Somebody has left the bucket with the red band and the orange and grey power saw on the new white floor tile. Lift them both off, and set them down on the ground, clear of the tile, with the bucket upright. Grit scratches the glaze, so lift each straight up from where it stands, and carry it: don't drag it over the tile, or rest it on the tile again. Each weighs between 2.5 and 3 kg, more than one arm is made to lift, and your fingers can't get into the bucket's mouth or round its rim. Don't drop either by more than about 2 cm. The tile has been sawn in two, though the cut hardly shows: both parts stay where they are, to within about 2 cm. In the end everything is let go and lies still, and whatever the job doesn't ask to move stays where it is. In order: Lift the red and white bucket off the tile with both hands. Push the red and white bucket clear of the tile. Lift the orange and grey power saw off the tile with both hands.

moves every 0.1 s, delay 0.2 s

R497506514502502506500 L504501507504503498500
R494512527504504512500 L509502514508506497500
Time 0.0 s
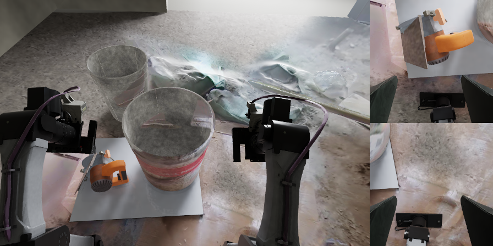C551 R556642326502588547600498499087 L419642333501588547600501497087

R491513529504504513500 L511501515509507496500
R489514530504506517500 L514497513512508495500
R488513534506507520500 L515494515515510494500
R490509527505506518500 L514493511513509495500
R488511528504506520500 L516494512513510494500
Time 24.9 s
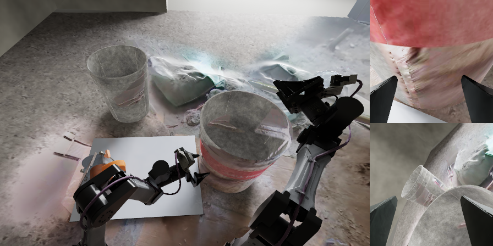C551 R579604372466486593555577531087 L526684343591495541542502409088

R518491499504507496500 L499511500497501501500
R518491500504506497500 L499511500497501501500
R518492500503506497500 L499511500497501501500
R518493500503506497500 L499511500497501501500
R518493500503506497500 L499511500497501501500
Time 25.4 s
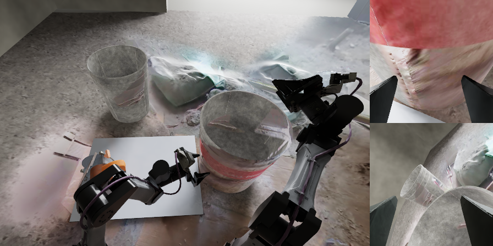C551 R579603372466486593556577532087 L526684343591495541542502409088

R518493500503506497500 L499511500497501501500
R518493500503506497500 L499511500497501501500
R518493500503506498500 L499511500497501501500
R516495500502505498500 L499511500497501501500
R514499501501504499500 L499511500497501501500
R513500501500504499500 L499511500497501501500
R513501501500503500500 L499511500497501501500
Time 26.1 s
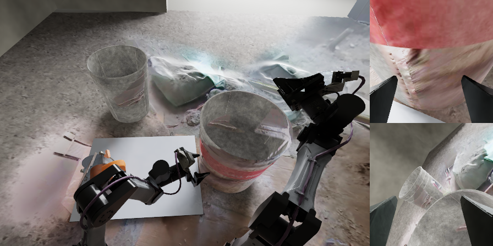C551 R579601372467485593558574533087 L526684343591495541542502409088

R513501501500503500500 L499511500497501501500
R513501500500503500500 L499511500497501501500
R513501500 L499511500497501501500
R513501500 L499511500497501501500
R513501500 L499511500497501501500
R513501501 L499511500497501501500
R511503501 L499511500497501501500
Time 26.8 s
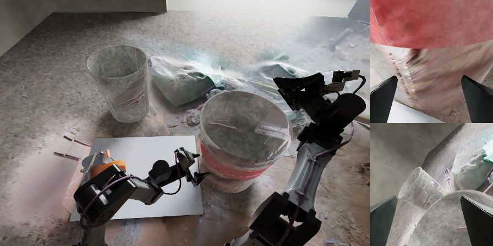C551 R580601372468485593559574532087 L526684343591495541542502409088

R508505503 L499511500497501501500
R506506503 L499511500497501501500
R506506503 L499511500497501501500
R506506503 L499511500497501501500
R506506503 L499511500497501501500
R507506503 L499511500497501501500
R506506503 L499511500497501501500
R505506503 L499511500497501501500
R504506504 L499511500497501501500
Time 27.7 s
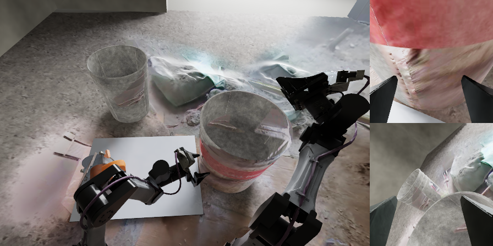C551 R582600372469485594560574532087 L526684343591495541542502409088

R504506503 L499509500
R504506503 L499503500
R504506503
R504506503
R504506503
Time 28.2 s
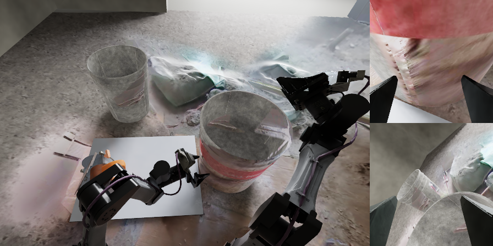C551 R582600372469485594560574532087 L526687343591497541541500409087

R504506503 L498499501
R503505503
R502504502
R501502501
hold
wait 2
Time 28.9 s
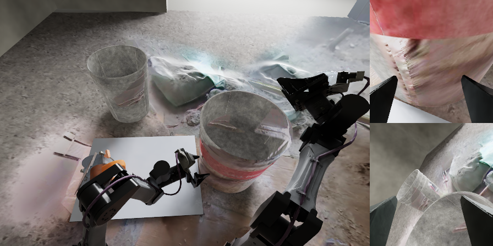C551 R583601372470485594560574531087 L526687342591497541541500409087

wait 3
L501500501
L503500501
L505499502
L507498503
L509493503501500498500
L511488504502500497500
L514484503503501497500
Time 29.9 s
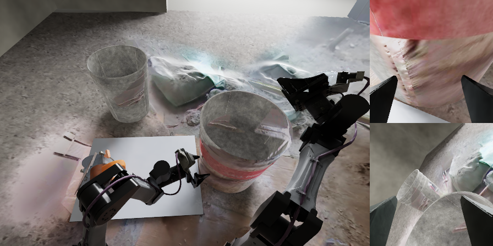C551 R583601372470485594559574531087 L526686343591497541541500409087

L517480502505502496500
L520476503505502495500
L523473503506502494500
L524474503506502494500
L525474503506502495500
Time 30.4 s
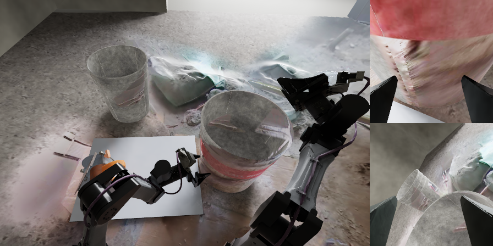C551 R583601372470485594559574531087 L527686343591496541541499409088

L526475503505502495500
L526475502505502495500
L526475502506502495500
L526475501506501495500
L526476502505501495500
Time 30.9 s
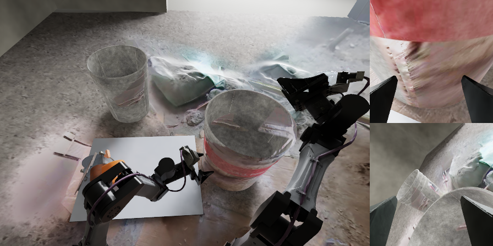C551 R583601372470485594559574531087 L531686345592496540540499408088

L527476501505501495500
L526477502505501496500
L525479502505501496500
L517487503503501498500
L510496503501500500500
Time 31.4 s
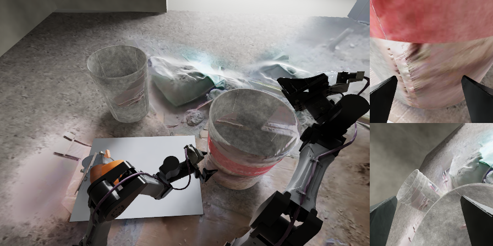C551 R583601372470485594559574531087 L535685347592495540540499408088

L501501500500499501500
L493505498500499502500
L484505493
L475506488
L479503489
L486493495
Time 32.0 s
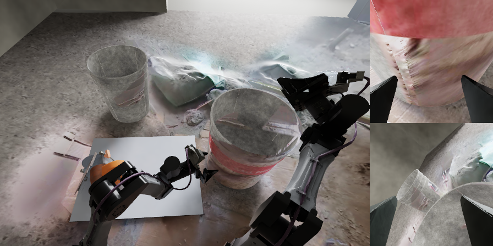C551 R583601372470485594559574531087 L533689345592498540540498408088

L492489498
L494491497
L494493498
L494492498
L494492498
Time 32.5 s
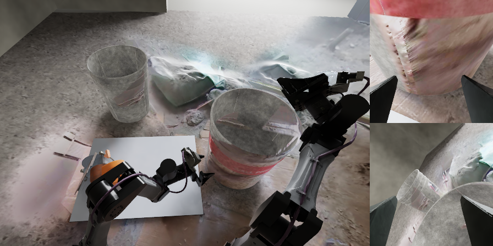C551 R583601372470485594559574531087 L531689344592498540540498408088

L494492498
L494492498
L494492498
L495494499
L496498500
L498502500
L498502500
hold
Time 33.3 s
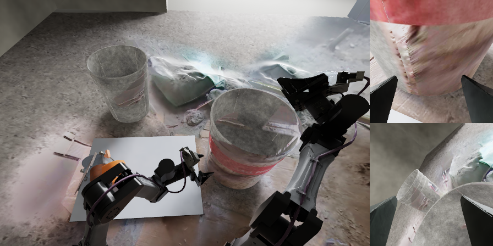C551 R583601372470485594559574531087 L530686344591497540540499408088

hold
hold
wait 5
R485502503500496497500 L490501500498498503500
R470504505501492495500 L480503499497496506500
R457505506501489492500 L473502500497495508500
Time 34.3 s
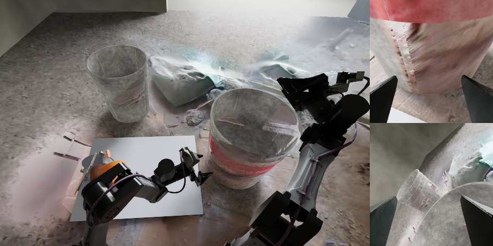C551 R583601372470485594560574531087 L529687344591498541541499409088

R448507505501486491500 L473498501499494507500
R445505501502485489500 L473497501499494507500
R446503498503486489500 L473497501499494507500
R445501495505486488500 L473494502499494507493
R443498491506485488500 L474491502500494506493
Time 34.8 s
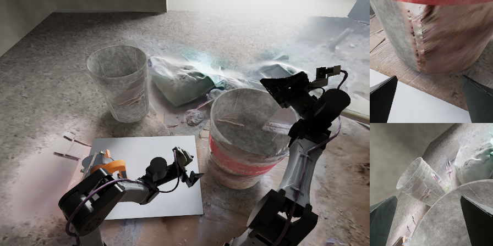C551 R568605377456488589561569539087 L518686342588510546546500411088

R443495488506485488500 L474490502501494506500
R442493485507485488500 L474488502501494506495
R443492483509485488500 L473487502501494505495
R444492482509485488500 L474484502502494505500
R445494481509485489496 L474482501502494504493
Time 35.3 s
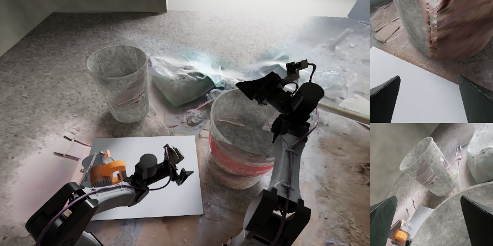C551 R548608378440491579560560553087 L507680342584517551551503414077

R445494481510485489500 L474481500503494504493
R446494479510485489500 L473480500503493504500
R446495478510485490500 L472479499503493504493
R447495476511485490500 L471478498503493504493
R448495476511485490500 L471475498504493504500
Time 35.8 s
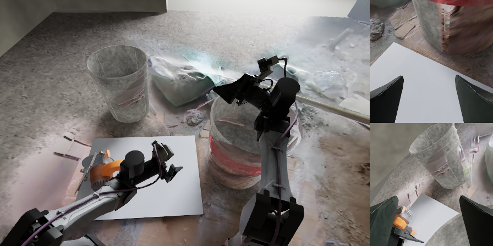C551 R529610376426493567556550567084 L495671340580519557556508418068

R450496475511485491495 L471472497505493503492
R451496474512485492495 L471469497506492503492
R453497474512485492500 L471465497506492503495
R454499473512485492500 L471463496507492502492
R456500473512485493500 L471459496509492502493
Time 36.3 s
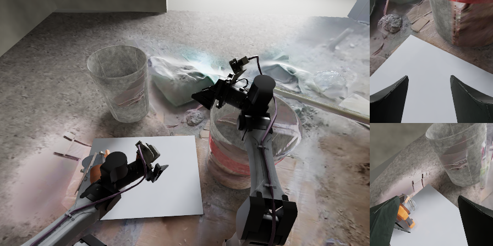C551 R510612371415495552547538580079 L482663335574522564562514423057

R457501473512485493500 L471459494509492502500
R458504473511485494500 L470461492508491502493
R458505474511485494500 L468463491508491503493
R459508475510485495500 L467465489508490503495
R459513476510485495495 L467468487508490504493
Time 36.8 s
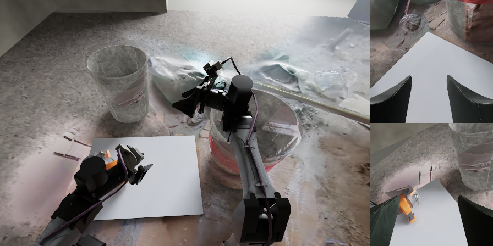C551 R494615365407497536535525590079 L469651330567519572569521431044

R459519477509484495495 L466471485508489504493
R460522479509484495500 L466473485508489505500
R461527481507485495500 L466479486507488506495
R463532482506485495500 L467482487506487506495
R464534482506485495500 L467485486505487507500
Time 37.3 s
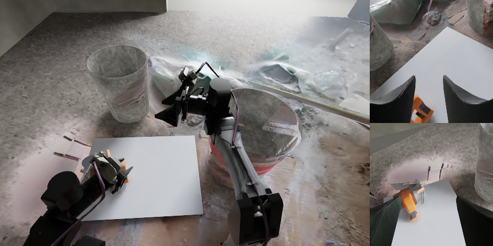C551 R479621359402499519519513597075 L455644321555516582576531443036

R466535482505485495500 L467490489504486507500
R468536482505485496500 L468493491504486508500
R470537483505486497500 L469497492502486508500
R473540483504486497500 L469503494500486508500
R475541483504486497500 L469507497498485509500
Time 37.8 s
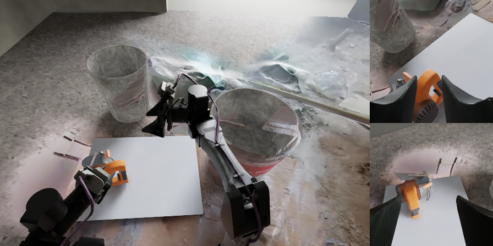C551 R466635355400505504505507600075 L443645316539517591582539458033

R476540483503487497500 L471510498497486509500
R479541483502487498500 L470517501495486509500
R481542482501487498500 L468523503493485508500
R483540483501488498500 L470529504491486508500
R485540482501488499500 L470533503490487507500
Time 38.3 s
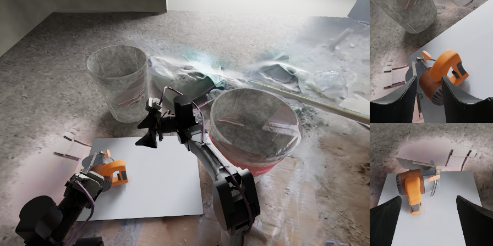C551 R458651352401509492493505600075 L431650314519523596584547472033

R487541481500488499500 L468535503489486507500
R489539482499489499500 L471534502488488506500
R491538482499490499500 L473535502487489506500
R493537481498490500500 L471538501486489505500
R493535481497490500500 L471540501486489504500
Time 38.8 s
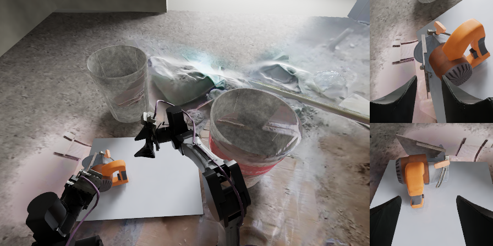C551 R454668349402513484485506599075 L421661315501533594583552481033

R494525483498491501500 L479530501489492503500
R495520484498492501500 L484524501491494502500
R496515484498492501500 L485521500492494502500
R496515484498493501500 L484523500491494501500
R496515484498493501500 L486521499491494501500
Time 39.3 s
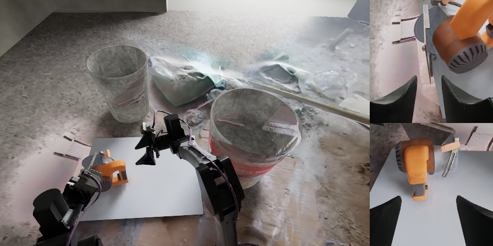C551 R454678347403514479480508598075 L413672315490544589583553483033

R496512484498493501500 L488517500493495501500
R496510485498494502500 L490515500494496501500
R496509485498494502500 L491514500494496500500
R497509485496494501500 L491514499494496500500
R497509485496494501500 L491514500494496500500
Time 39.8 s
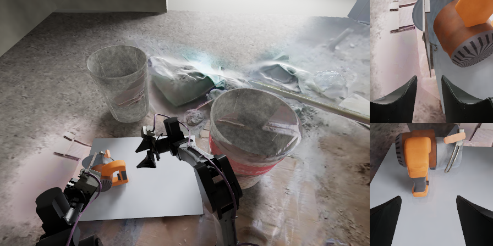C551 R454683346404514477478507597075 L410677314485549586583554484033

R497508485496494501500 L491514500494496500500
R496506486497494501500 L493511500495497499500
R496503487497494501500 L495508500496498499500
R496501487498495501500 L496506500496498499500
R495499489499495502500 L498506501496499499500
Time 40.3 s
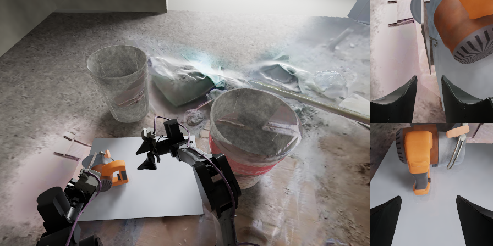C551 R454686345404514476477510597075 L408680314482551584583554485033

R495498489499495502500 L498506501497499499500
R496498489498495502500 L498506501497499499500
R496498488498495502500 L498506501497499499500
R496498488498495502500 L498505501497499499500
R496498488498495502500 L498505501497499499500
R496499488498495501500 L498505501497499499500
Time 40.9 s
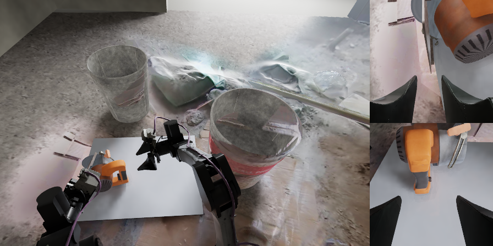C551 R454686345404514476477509597075 L408680314482551584583554485033

R496499488498495501500 L498505501497499499500
R496499488498495502500 L498505501497499499500
R495497490499495502500 L498504501
R496498489498495502500 L499502501
R496499488497495501500 L499500500
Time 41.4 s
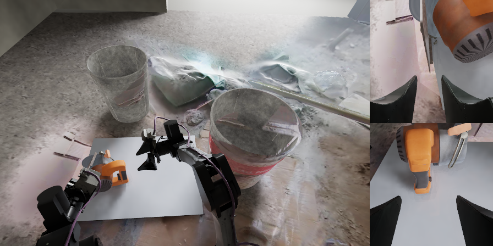C551 R454686345404514476477509597075 L407681314482553583584553484033

R496498489498495501500
R495498489498495502500
R495496490499495502500
R495496490499495502500
R495497489498495502500
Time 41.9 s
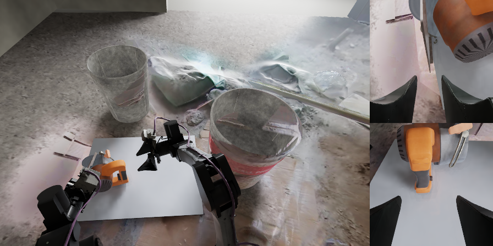C551 R454686345404514476477509597075 L407681314481554582583553484033

R495496490499496502500
R495497490498496502500
R495498489497495502500
R496498488496495501500
R496499487496495501500
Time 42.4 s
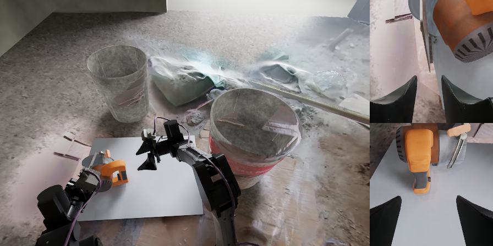C551 R454686345404514476477508597075 L407682314481554582584553484033

R496499488497495501500
R496498488497495501500
R496498489498495501500
R495497490498496502500
R495496490499496502500
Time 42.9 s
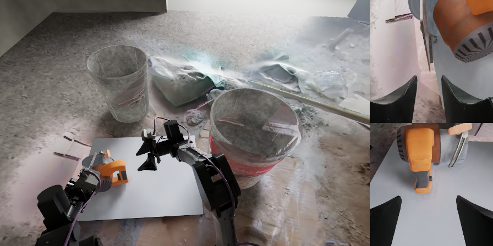C551 R454686344404514475477511597075 L407682314481554582584553484033

R495497489498496502500
R496499487496495501500
R496499487496495501500
R486495485497494501500 L497503507501498500500
R476491482497493501500 L494506514502496499500
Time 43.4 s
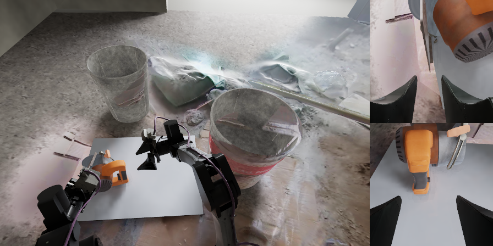C551 R454686345404514476477508597075 L407682314481554582584553484033

R467490480498493501500 L492513519502495498500
R464490482498494501500 L493523517499494496500
R473491489498497500500 L497522509498496496500
R477493491497498500500 L498519507498497497500
R478495493 L498515508499498498500
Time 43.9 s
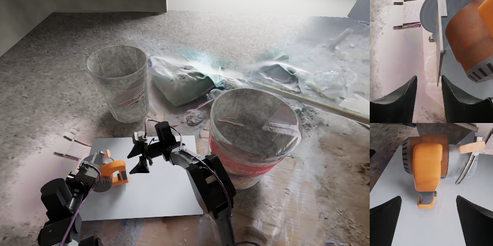C551 R444685339406513470471508595075 L404683322478550583584554490033

R477496492497499500500 L498516509499499498500
R478496491497499499500 L500518507498499497500
R481495492497499499500 L501516505498499497500
R483494494 L501513504
R486494496 L501512502
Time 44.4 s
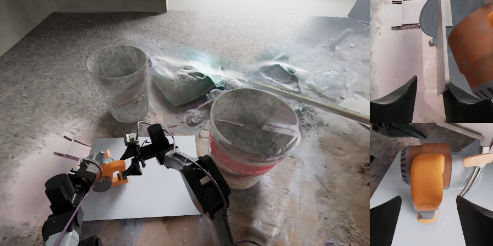C551 R438685338405513470471509595075 L402686326477550583584554491033

R487495495 L502511502
R487494495 L502511502
R488494495500498501479 L503511501499500498483
R490493496500498501479 L504512500499500498483
R492493497500498501474 L505511499499500499483
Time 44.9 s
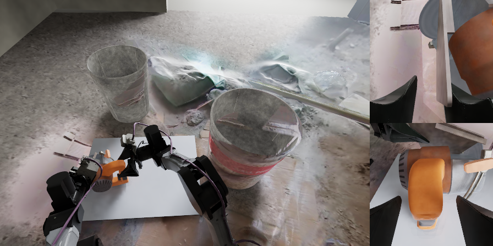C551 R436686337405513470472510595066 L401687328477550583584553492027

R492493497500498501486 L504509500499500499492
R493493498501498501460 L504508500500500499487
R493493502502500501460 L502506500500500499491
R493493502502500501460 L500505499
R493493502502500501460 L499504499
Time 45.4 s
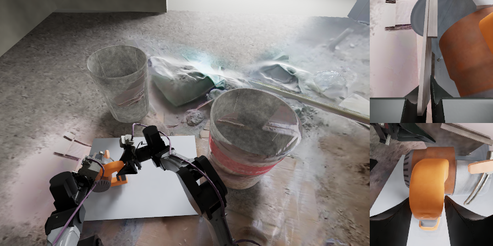C551 R435686335406512468469512594042 L403689328478552583585552490000

R493493502 L500504500
R493493502 L500504500
R493493502 L500504500
R493493502 L500504500
R493493502 L500504500
R493493502 L500504499
R493493502 L499504499
R493493502 L499504499
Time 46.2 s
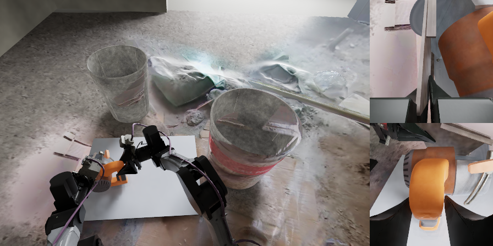C551 R435686335406512468469512594042 L403689328478552583585552490000

R493493502 L500504500
R493493502 L501504500
R493493502 L500504500
R493493502 L499504499
R493493502 L499504499
R493493502 L500504500
R493493502 L501504500
R493493502 L499504500500499500518
R493493502 L498503500500499500518
R493493502 L498504499500499500514
R493493502 L504507499499502498500
R493493502 L505507500499502498500
R493493502 L505507500499503498500
R493493502 L504507500499502498500
R493493501 L505507500499502498500
R493493502 L505507500499503498500
R493493502 L505507500499502498500
R493493502 L505507500499503498500
R493493502 L505507500499503498500
R493493502 L505507500499502498500
R493493502 L505507500499503498500
R493493502 L505507500499502498500
R493493502 L503507494501504498500
R493493502 L501507488503505498500
R493493502 L501509482505507498500
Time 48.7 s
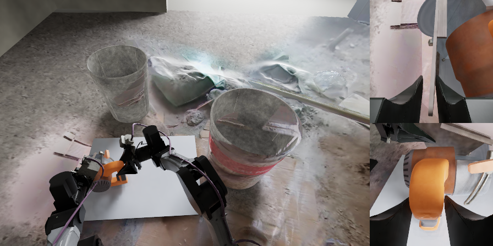C551 R435686335406512468469512594042 L401688328475550583584554493017

R493493502 L504508482505508498500
R493493502 L507509486504510498500
R493493502 L509509489504510498505
R493493502 L510509491504509498505
R493493502 L511508492503509498500
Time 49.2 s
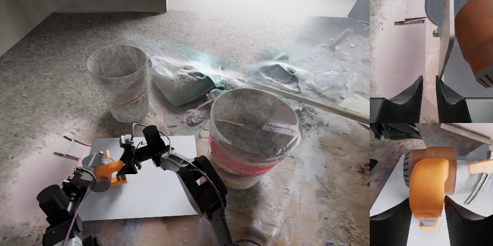C551 R435686335406512468469512594042 L398688320476544587584554496019

R493493502 L510508493503508498500
R493493502 L509507494503508498500
R493493502 L509508495503507498505
R493493502 L509508495502507498505
R493493502 L509508497501506498500
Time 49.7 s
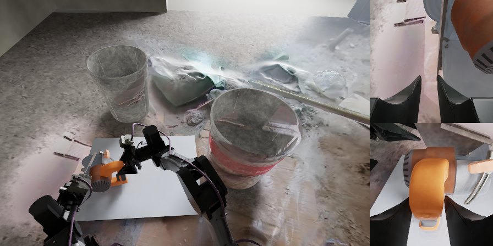C551 R435686335406512468469512594042 L398688317480540590584553495023

R493493502 L508507499501505499500
R493493502 L508506500501505499500
R493493502 L507507499500503498500
R493493502 L506507499500503498500
R493493501 L505507499
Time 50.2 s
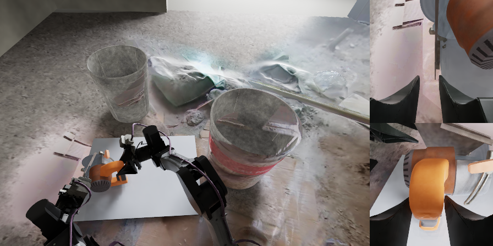C551 R435686335406512468469512594042 L399689316483539591584553493026

R493494502 L505506499
R493493502 L505507499
R493494502 L505507499
R493493501 L505507499
R493494502 L505507499
